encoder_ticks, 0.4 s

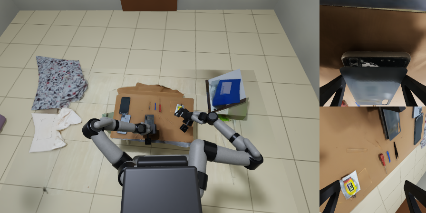R joints 0 82 -7 -138 -29 -29 -38, 385 -124 164, 29 58 -76, 31 69 65, 85. L joints 54 154 61 -141 -22 6 -43, 359 100 25, 35 -1 -94, 0 100 -1, 71. Camera -118 -5 1226, 49 2 -87, -1 -100 -2
2047,2982,1972,474,1713,1719,1615,85,2666,3804,2737,446,1796,2118,1558,71

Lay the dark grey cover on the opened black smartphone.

2047,2982,1972,474,1713,1719,1615,88,2666,3804,2730,447,1796,2114,1564,83
